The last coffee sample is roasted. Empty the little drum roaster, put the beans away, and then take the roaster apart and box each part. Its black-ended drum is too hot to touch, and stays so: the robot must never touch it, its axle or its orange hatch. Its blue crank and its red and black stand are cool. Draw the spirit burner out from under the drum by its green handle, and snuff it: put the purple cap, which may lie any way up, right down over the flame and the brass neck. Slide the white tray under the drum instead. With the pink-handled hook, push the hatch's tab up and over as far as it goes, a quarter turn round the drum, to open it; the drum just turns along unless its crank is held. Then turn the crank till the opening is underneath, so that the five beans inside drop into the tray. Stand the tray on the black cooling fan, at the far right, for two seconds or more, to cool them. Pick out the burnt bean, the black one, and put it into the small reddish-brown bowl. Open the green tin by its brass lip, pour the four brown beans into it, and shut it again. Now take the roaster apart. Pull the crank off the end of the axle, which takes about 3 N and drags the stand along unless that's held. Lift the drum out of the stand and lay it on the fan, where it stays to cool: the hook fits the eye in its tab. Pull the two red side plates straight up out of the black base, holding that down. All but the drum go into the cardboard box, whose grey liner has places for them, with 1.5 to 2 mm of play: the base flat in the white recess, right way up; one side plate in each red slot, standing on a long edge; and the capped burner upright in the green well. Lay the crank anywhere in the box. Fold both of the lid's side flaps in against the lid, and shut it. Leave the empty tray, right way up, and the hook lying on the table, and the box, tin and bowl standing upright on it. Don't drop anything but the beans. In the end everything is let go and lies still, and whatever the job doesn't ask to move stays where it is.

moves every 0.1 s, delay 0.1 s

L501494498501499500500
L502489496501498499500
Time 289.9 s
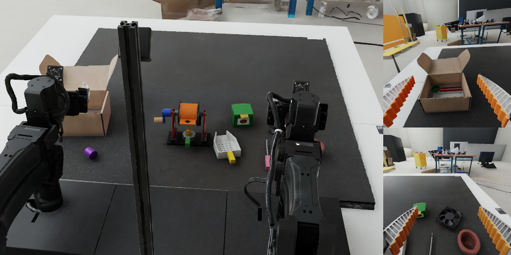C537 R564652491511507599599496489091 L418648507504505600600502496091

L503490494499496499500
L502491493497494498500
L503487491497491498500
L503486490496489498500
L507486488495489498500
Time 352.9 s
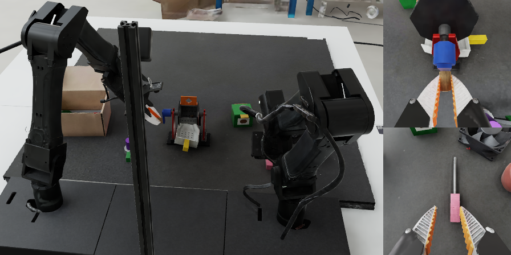C537 R546693487495581558600506500036 L480690517565576492494495400015

R474491489506515502500
R462487500511515505500
R452481509515515508500
R440476518519515511500
R429469526523515515500
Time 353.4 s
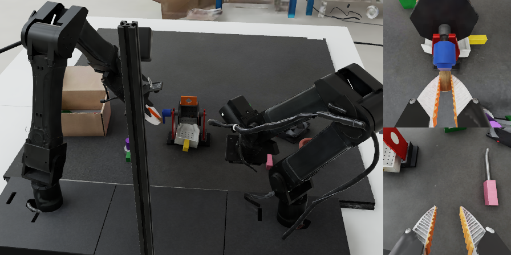C537 R527692481492578562599510499036 L480690517565576492494495400015

R426470531523513515500
R427473532522511514500
R438478531518509511500
R447483528515507509500
R466493520510505505500
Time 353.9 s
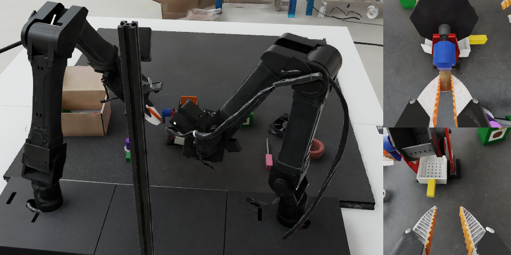C537 R501688489487566574598521498036 L480690517565576492494495400015

R480503513504503502500
R490503508503502500500
R493499507503502500500
R492495506503502501500
R492495506503502501500
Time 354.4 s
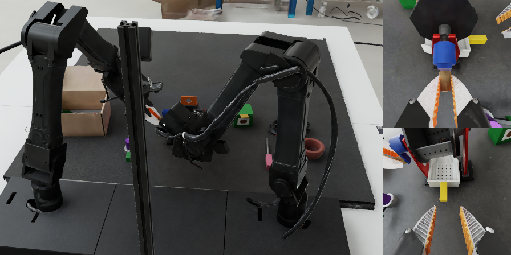C537 R498690490487565575598522498036 L480690517565576492494495400015

R492495505503502500500
R493495505503502500500
R495496505503502500500
R499498503502502500500
hold
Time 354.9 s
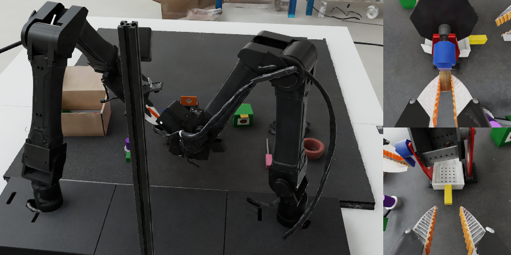C537 R496690492487564576597523497036 L480690517565576492494495400015

hold
hold
hold
hold
hold
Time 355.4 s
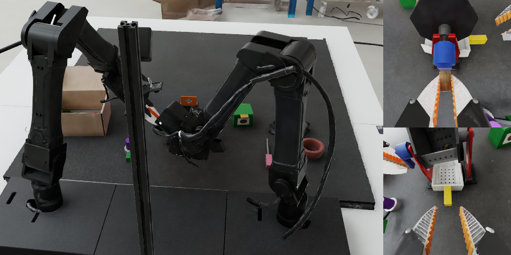C537 R496689492488563577597523496036 L480690517565576492494495400015

R500504506
R499509512499498500500
R497512519500497501500
R494511523500496503500
R494511519500497502500
R494510513500498501500
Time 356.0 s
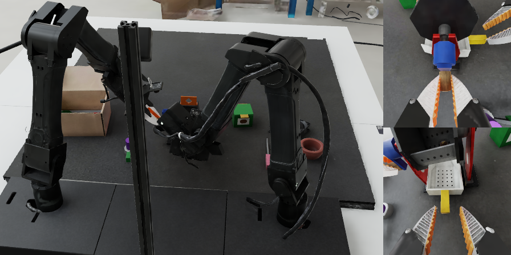C537 R496694497489563577597523495036 L480690517565576492494495400015

R495507507
R498504504
R499501503
R500501503
R501501502
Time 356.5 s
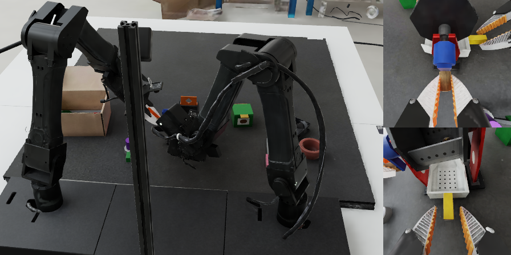C537 R495695499488562578597524496036 L480690517565576492494495400015

R501502502
R500502501
hold
hold
hold
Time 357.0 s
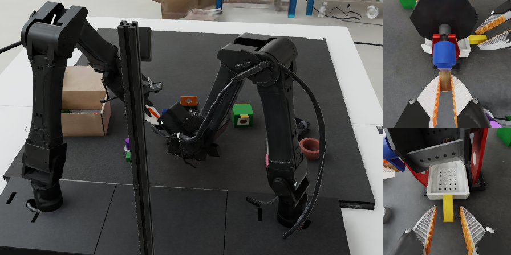C537 R495696499487563577597523497036 L480690517565576492494495400015

hold
hold
R501500500500500500464
R501500500500500500464
R501500500500500499486
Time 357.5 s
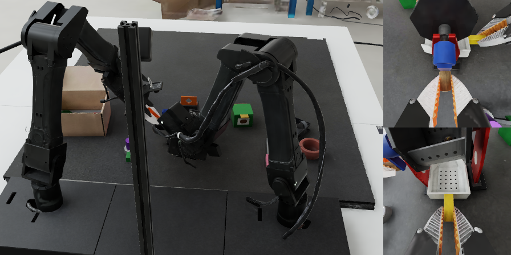C537 R495696499487563577597523497014 L480690517565576492494495400015

R501500500500500499488
R501500500500500499487
R501500500500500500487
R505499497501500495490
R508497494502500491490
R509499493501500487490
R510502492501500484490
R507501493501500484490
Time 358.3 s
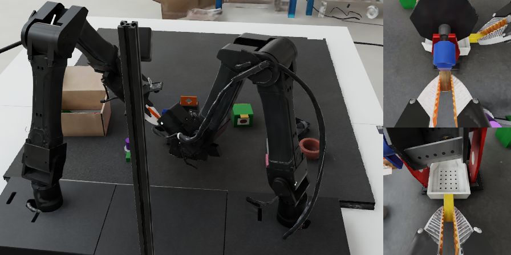C537 R496696498491564577598517498014 L480690517565576492494495400015

R506501495501501484490
R507501496500501484490
R507501496500501485490
R504501499500501489490
R500502502500501493490
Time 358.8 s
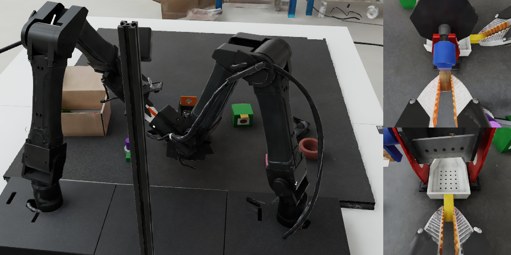C537 R495697498498565576600506498014 L480690517565576492494495400015

R500501502501501495490
R501500500501501496490
R502499498501500496490
R502499498501500496490
R503499499501500496490
R503499499501500496490
R503499499501501496490
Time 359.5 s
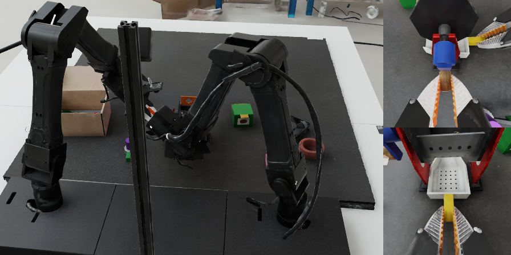C537 R495697499499565576600505498014 L480690517565576492494495400015

R502499499501501497490
R502500499
R502500499
hold
hold
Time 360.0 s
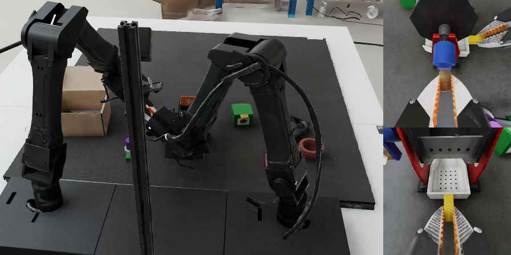C537 R495697499501564577600501497014 L480690517565576492494495400015

hold
hold
R500501499499500500521
R500501499499500500521
R500501499499500501518
